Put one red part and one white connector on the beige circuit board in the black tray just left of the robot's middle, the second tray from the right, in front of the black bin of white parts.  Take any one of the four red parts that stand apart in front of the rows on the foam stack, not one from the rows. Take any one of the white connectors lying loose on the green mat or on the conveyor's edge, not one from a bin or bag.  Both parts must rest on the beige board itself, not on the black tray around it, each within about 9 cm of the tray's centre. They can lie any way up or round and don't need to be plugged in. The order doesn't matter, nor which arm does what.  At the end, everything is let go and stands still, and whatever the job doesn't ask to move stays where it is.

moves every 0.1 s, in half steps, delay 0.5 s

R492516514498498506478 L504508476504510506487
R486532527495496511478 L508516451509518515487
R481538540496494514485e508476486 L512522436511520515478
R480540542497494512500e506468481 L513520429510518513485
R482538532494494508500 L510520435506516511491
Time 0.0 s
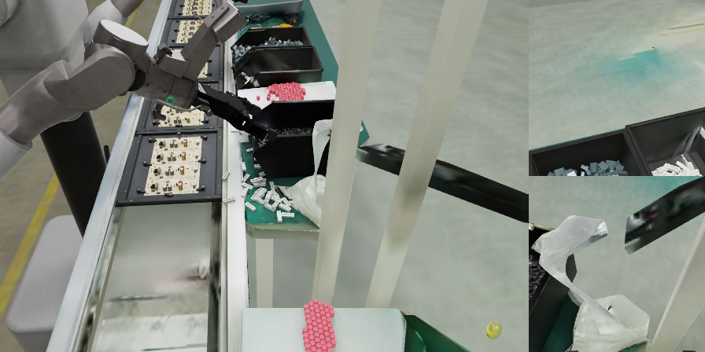C540 R500601406577557528535499406070e382597360 L487601573595525482482500402071e364629553

R479544534495494511500 L510518435507516509485
R479544539495496511500 L512520431508518512486
R481538540496496509500e513468484 L510520435506516511491
R483534540499492508500e515452476 L511518437507516509500
R481538529492492509500 L511522433508516512500
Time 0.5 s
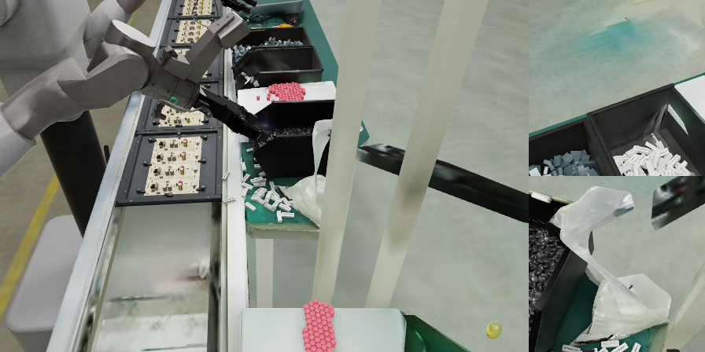C540 R496609413571564529538499408049e383593358 L489606561589537472469504405046e365628560

R484534528494492508500 L511520437509516510500
R486528533494482508500e525462487 L510518435508518512500
R487528531492476509500e529450484 L509520439507518514500
R493520512491482505500 L508510456507514509500
R496514514493482506500 L508510466507514509500
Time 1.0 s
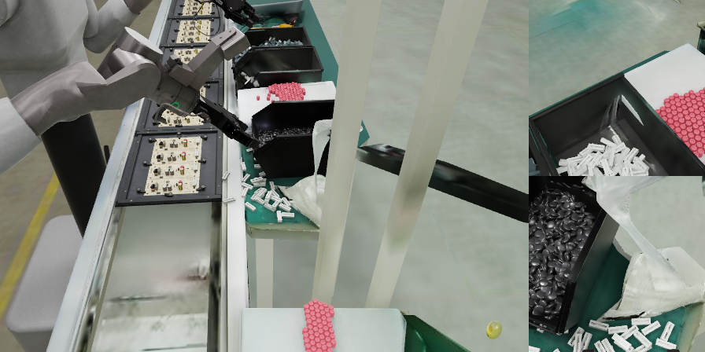C540 R491620421563572529542499409049e386588356 L491612545581547464456505410032e371626565

R495516513492478508500 L507510468509516510500
R498512514496480505500e522480499 L505508472509514510500
R498510510494482504500e523478497 L504506476507514509500
R498508506491480505500 L505506478507514509500
R499504506493482506500 L504506485507512509500
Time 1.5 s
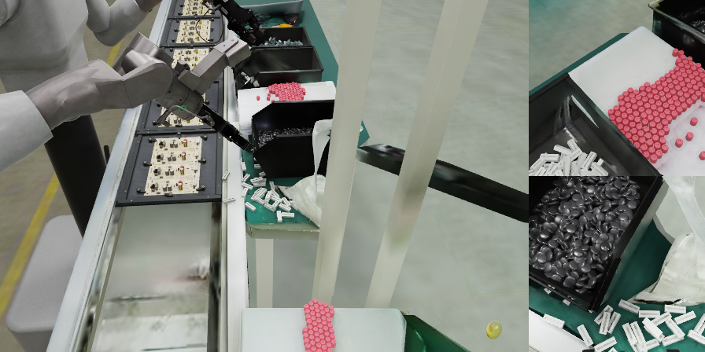C540 R487627428553578534556498417049e392582354 L493616532570557456444505417032e380622570

R502502505497490503500 L502502490506508507500
R501502507496486505500 L502502490505510509500
R499506508495478507500e529484504 L503504488506516511500
R501502507495480507500e529480504 L504504491509514510500
R504500502491478507500 L504502495511516511500
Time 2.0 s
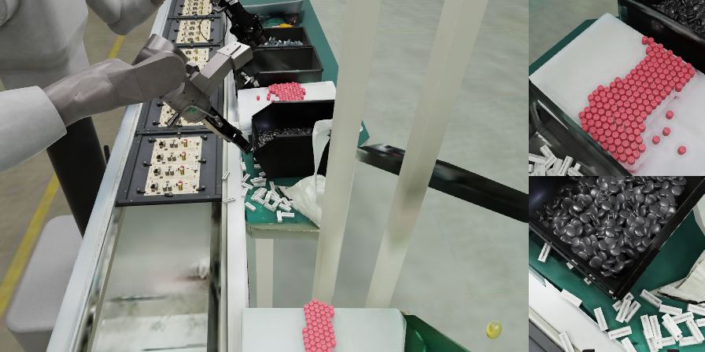C540 R485631431541583538571497429049e397580355 L494618525558565452434505425032e389616576

R503500503490472509500 L501502494511520515500e545432541
R505496504496482505500 L504498500507512509500e530448532
R508494501 L507498509
R504496502
hold
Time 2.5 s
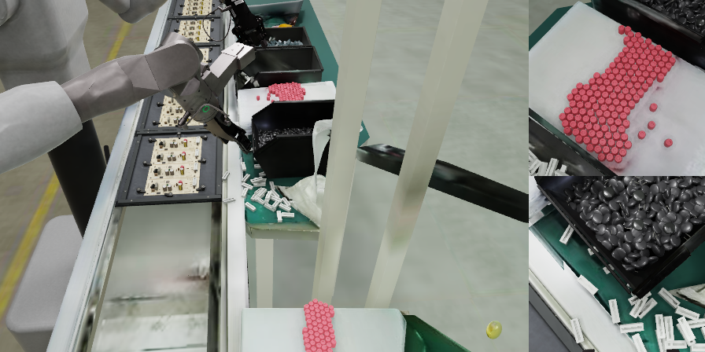C540 R484633433529587540581499442049e402578356 L494619522547573449425502434032e397609581

hold
hold
hold
R502524505501498498483 L498520488504510502485
R501548507501498498483 L498540475506518502485
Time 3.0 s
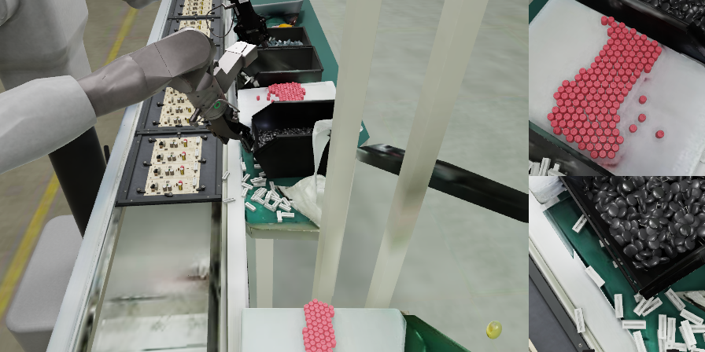C540 R484633433523589540587500450049e407576357 L494619522539577449421500439032e402601586

R496570509502498501472 L494556467507522503489
R496568509502496501481 L493554466507520503500e516484503
R496550505501498503489 L493538475505512504500e512480507
R497540503 L497530488507512503500
R500536504502498501500 L498528484506516502500
R498534506 L498524484506514502500
R497528503502498501500 L497520486506514502500e518478503
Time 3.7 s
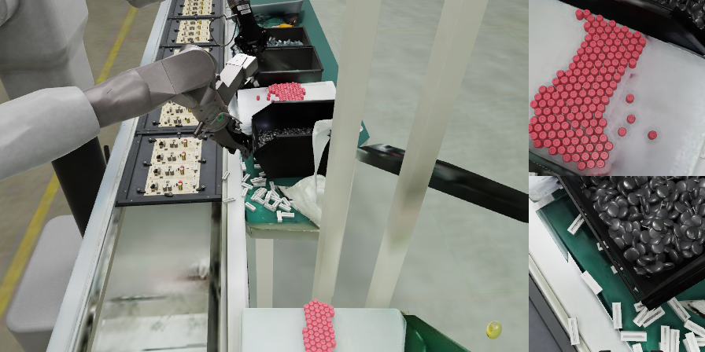C540 R485641435524588541588499452022e407579358 L494627517532579448414501449017e404601585

R498524504 L497516486504514502500e519472506
R497522501500498500500 L500516496506512502500
R497514501 L501510498504508502500
R497514501 L501508494504510502500
R499516502503498499500 L498510490506516502500
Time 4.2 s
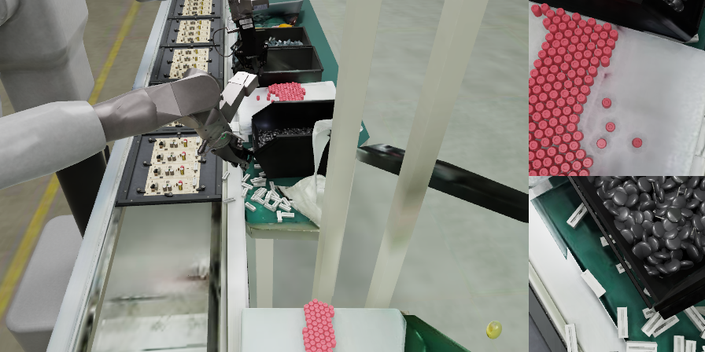C540 R485650436523588543588500453016e407582359 L493635513524582448408501460016e407597586

R498516504 L498510490506514502500e522468500
R498514499500498500500 L501506494506516502500e525462502
R497510501502496501500 L501506503508520501500
R497508501 L502504501506512502500
R501504498
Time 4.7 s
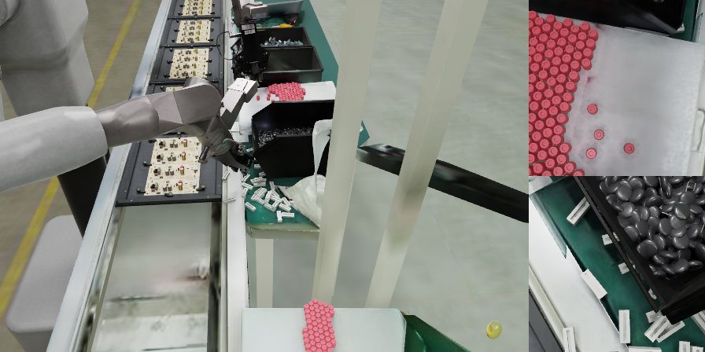C540 R485653437523587544589499455016e407583360 L492638511517584449405501470016e411592586

R498502499
hold
hold
hold
hold
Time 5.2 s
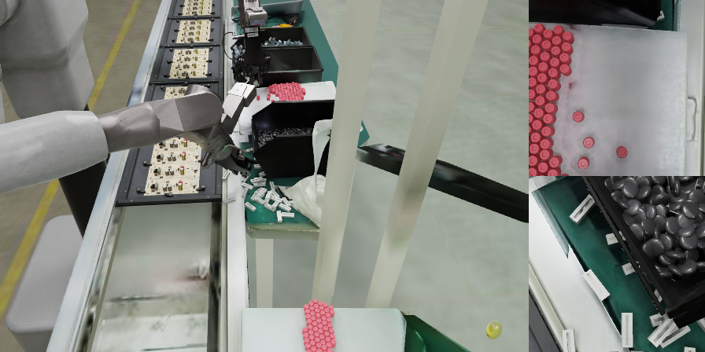C540 R485655437522586545590500457016e407584360 L492639510509587451402500482016e416587585

hold
R503504503 L502502496
R503508508 L501506492
R504508510 L502506490
R503508512 L502508490e506484502
R505508513 L502510490e507482503
R505508513 L503508497
R506508511 L504508495
R506506511 L504508491
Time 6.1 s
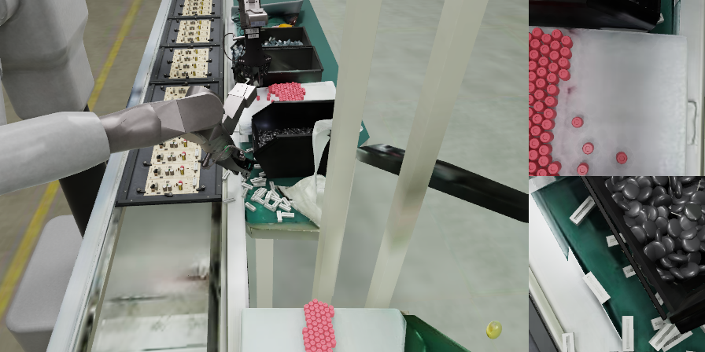C540 R485656438522586545590500457016e408584360 L492640509509587451402500482016e417587584

R506506511 L502508490
R506506511 L502510490e506488501
R506506511 L500510489e506488501
R506506511 L502508494
R506508507 L502510494
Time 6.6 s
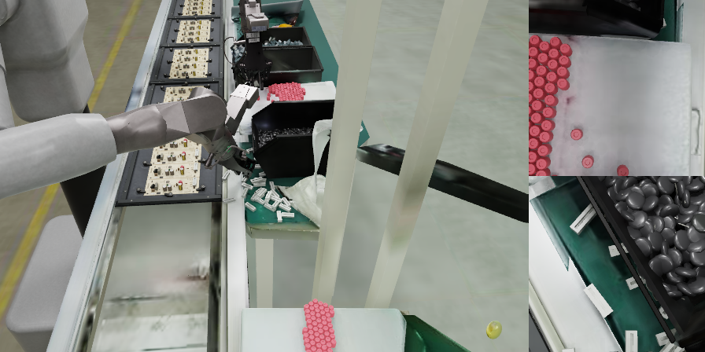C540 R486659441522586545590500457016e409586362 L493642507509587451402500482016e418585584

R505510504 L502512496
R504510502 L499514497
R501512503 L499514497
R501512503 L499516497
R500512504 L498512499e501494503
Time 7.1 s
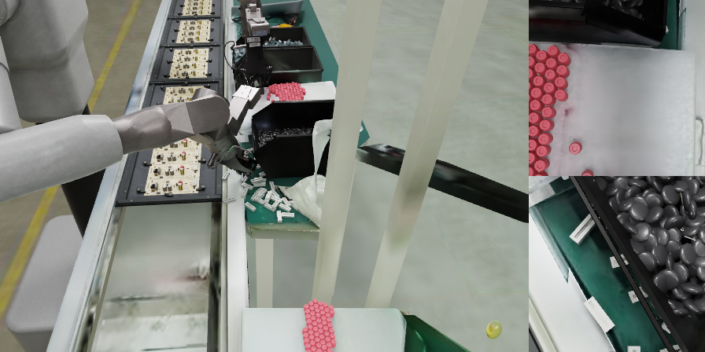C540 R487660443522586545590500457016e411588364 L494643504509587451402500482016e420584583

R501510503 L498508499e500490504
R499510502 L503502503
R500500500 L500500500
R500500500 L500500500
hold
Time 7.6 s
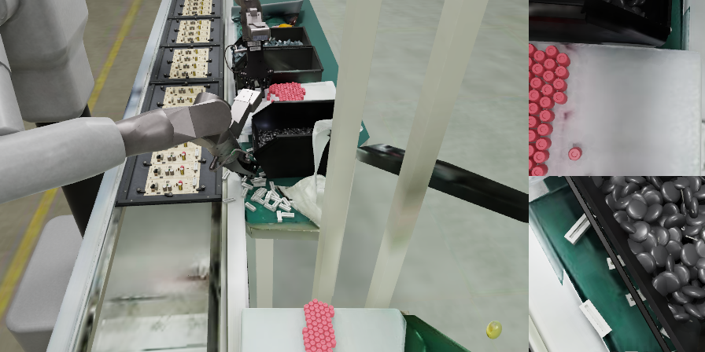C540 R488663443522586545590500457016e411589365 L494646504509587451402500482016e420585582

hold
R500504500
R500506500
R500506500501500498485 L499500502500500500484
R500504500500500500485 L499500502500500500484
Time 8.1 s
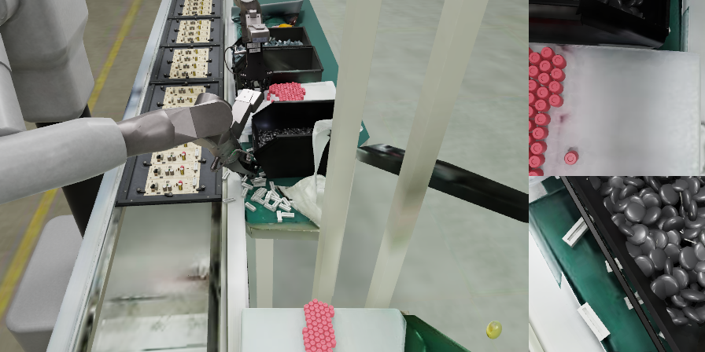C540 R488663444522586545590500457015e412589365 L493647503509587451402500482016e420584582

R498504499500500500493 L500500500500500500493
R498504499500500500494 L500500500500500500494
R498496499500500500494 L500492500500500500494
R496488498 L500484500500500500494
R492470499 L500468500
R490456498 L502456501
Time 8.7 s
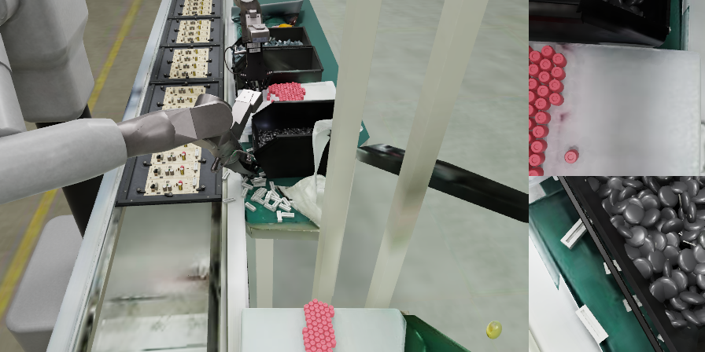C540 R489663444523586546590499457007e411590365 L493647504509587451402500482007e420584582

R496468498 L504468500e505478504
R500486500 L503486499e503484503
R500496500
R502496501
R503496499
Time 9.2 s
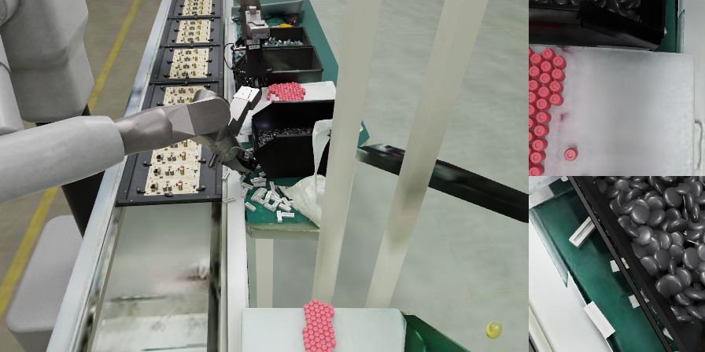C540 R487660444522586546590500457007e411589364 L493643504508587451402499482007e420582583

R503496499
R503496499
R503496499
hold
hold
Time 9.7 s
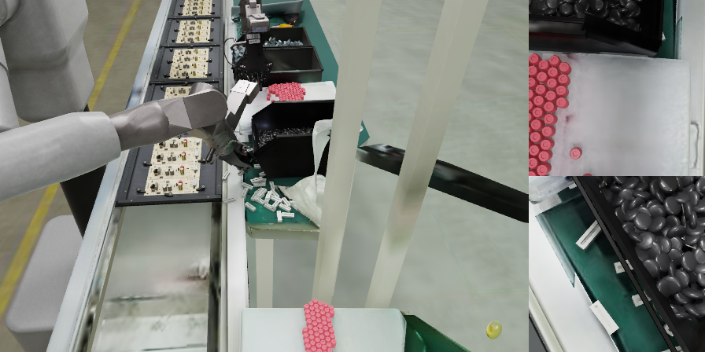C540 R486657444522586546590500457007e410587363 L493641503509587451402500482007e421580584

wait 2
R483494523500498500494 L486496513
R464488548500494500494 L469494526
R468490545502494501494 L475496522
R466492544502494501494 L472496521
R461492551500494500494 L463494526
R452488567500492500494 L456494536
R468492545 L471498522
R467496547502494501494 L471500522
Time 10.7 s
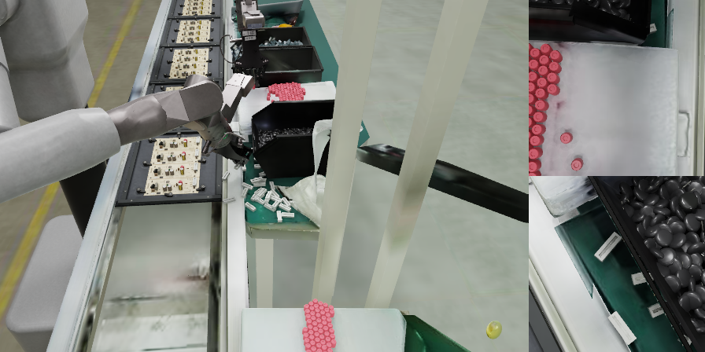C540 R483655448522586546591499458007e411588364 L490640506509587451402500482007e418579587

R460500553500494500494 L462500527
R449498568502492501494 L456500538
R463500545501494503494 L471500522
R464504543501494503494 L472508521
R460506553500492500494e517514522 L466516524
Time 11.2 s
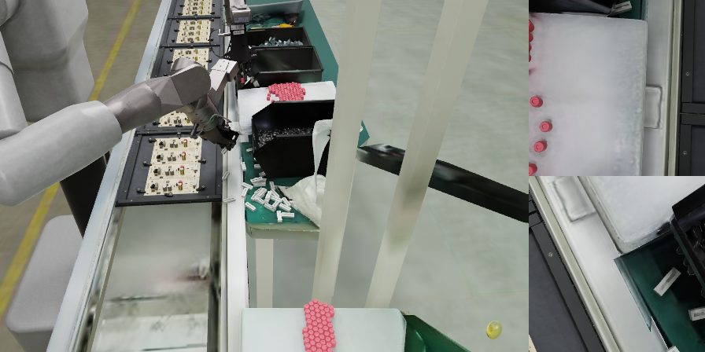C540 R475653459520586546592499462007e412591366 L482638512509587451402500482007e410578594

R447506569502490501494e521518528 L457522534
R468502545500494500494 L472514521
R468500545502494501494 L472518521
R462502553500494500494 L466522524
R448504567502490501494 L457530534
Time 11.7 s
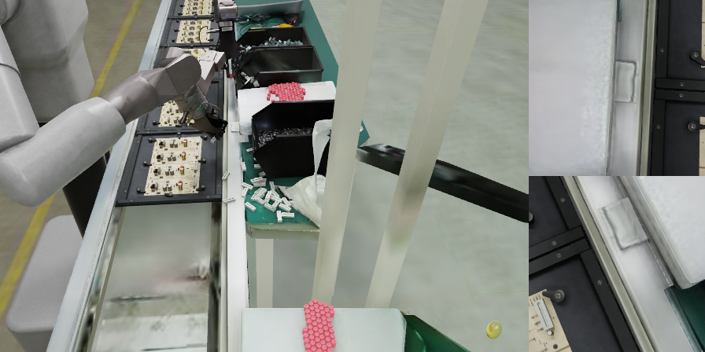C540 R467653471518586547594499466007e414596371 L474639519509587451402500482007e402576599

R463504547502492501494e516508524 L469522522
R464504543502494501494e518506525 L469522522
R465502550500494500494 L464524524
R450502566500492500494 L455532533
R465502546 L469522522
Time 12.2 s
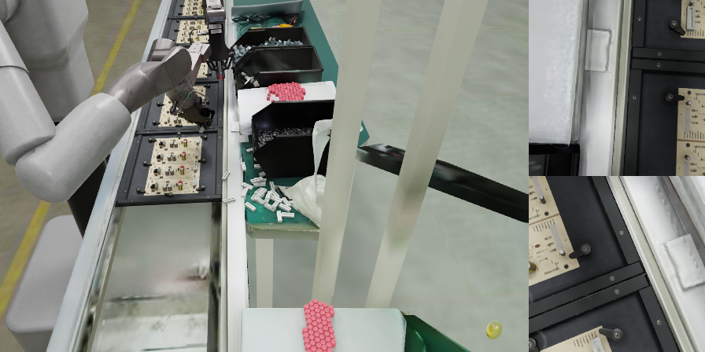C540 R458654483516587548596499471007e418601378 L466643526509587451402501482007e393575604

R461504544501494503494 L470522520
R461504551500494500494 L466526523
R453504565500490500494 L459532530
R469502543500492500494 L472522521
R472510540 L472526519
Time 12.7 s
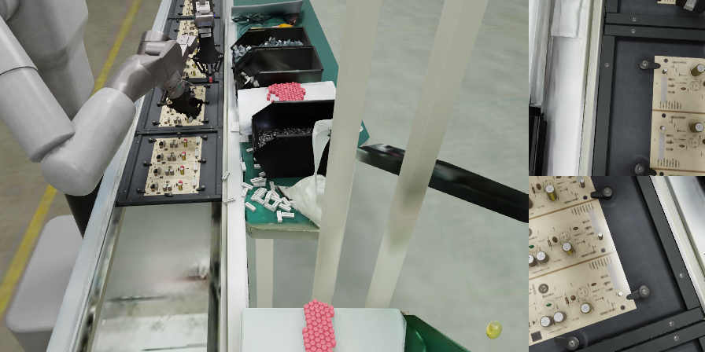C540 R449654495513586549597499476007e421605387 L458649532509587451402500482007e384572607

R466518549501496498494e514506543 L470532520
R457520549502494501494e518502540 L469532522
R472526536 L475530518
R480534531 L478530515
R483534519 L485530511
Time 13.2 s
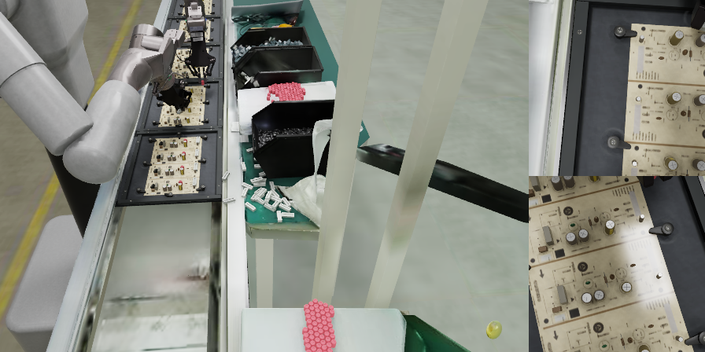C540 R441655506511586549598499480007e426607396 L452654537509587451402500482007e378569608

R489528506e521482507 L491528505
R496520500e530472502 L497522501
R508514497 L496516498
R505508498 L498510499
R500504500 L496508498
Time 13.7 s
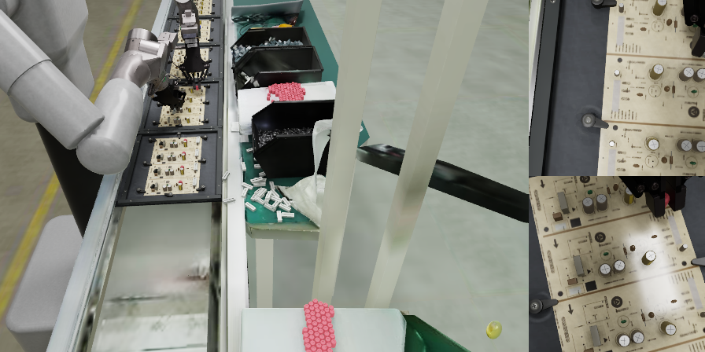C540 R434661516510586550598499482007e428608403 L446660541509587451402500482007e374568609

R500502500500500500514e515484504 L498506499500500500514
R500502500500500500509e515482504 L498504499500500500509
R504502500499500497506 L498504499500502500506
L496504498
L496504498
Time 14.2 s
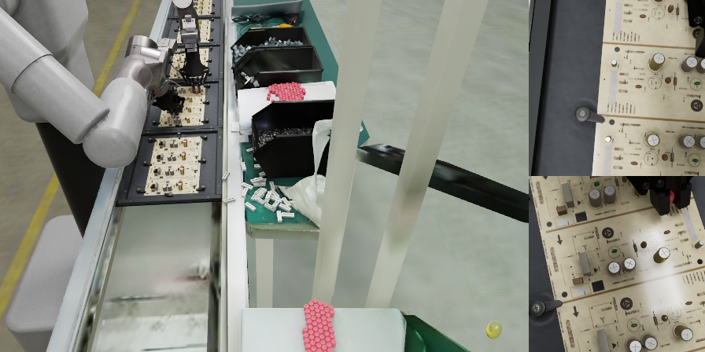C540 R433665516509586550598499483007e431605404 L446664541509587451402500482007e375569609

L496502498
R499488497 L496488498
R499474497 L497474501
R500446489 L501448513
R504426480e524460480 L502430525
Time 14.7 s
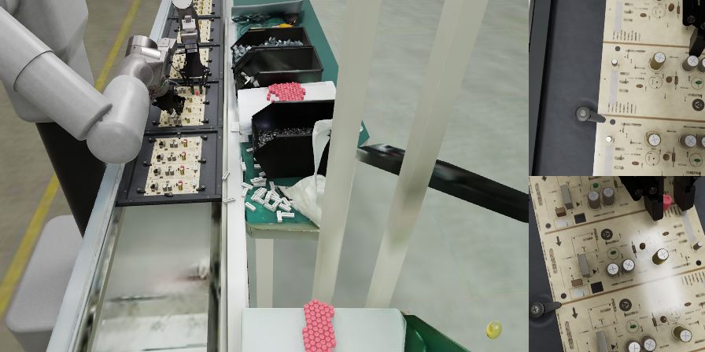C540 R434665516510586550598499482015e433603404 L446664541509587451402501482016e375569609

R508418471e530446471 L505422535
R513418464 L504422541
R509450478 L504452526
R507480494 L504482510
hold
hold
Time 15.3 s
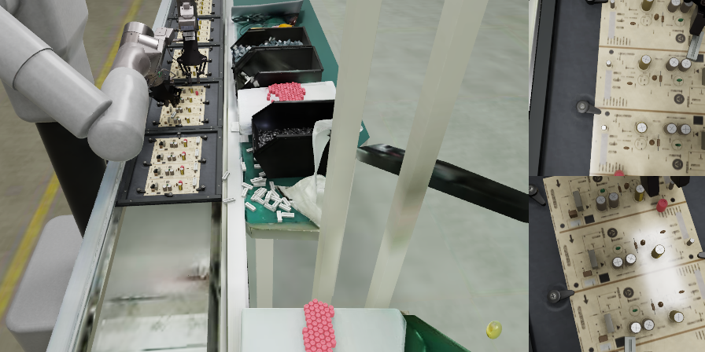C540 R432655513508587549598501482015e434600401 L445654544508587451401499483016e371565609

hold
hold
hold
hold
hold
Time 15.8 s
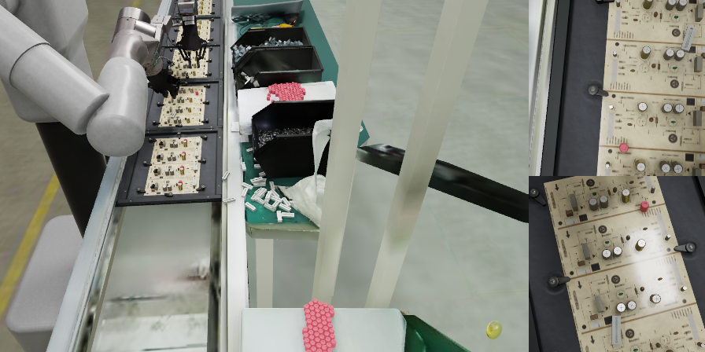C540 R434647509509586550598499482015e436595398 L445646548509587451402500483016e367560610

hold
hold
hold
hold
hold
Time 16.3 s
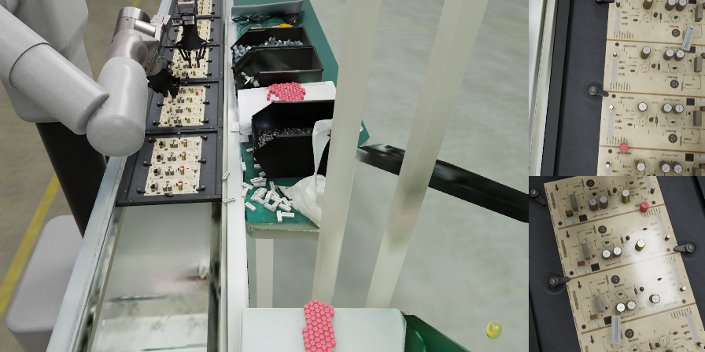C540 R434647509510586550598499483015e436595397 L445646548509587451402500483016e367560610

hold
hold
hold
hold
hold
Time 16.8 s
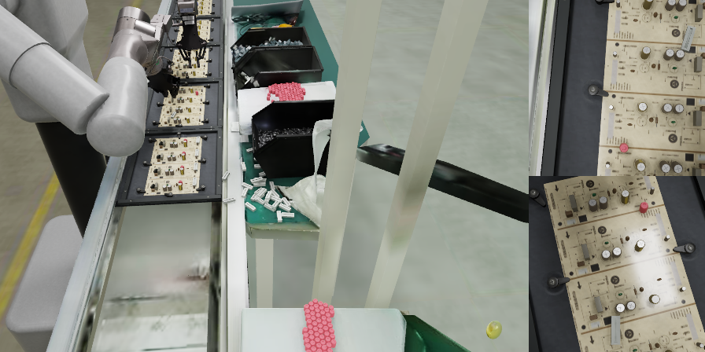C540 R434647509510586550598499483015e436595397 L445646548509587451401500483016e367560610

done
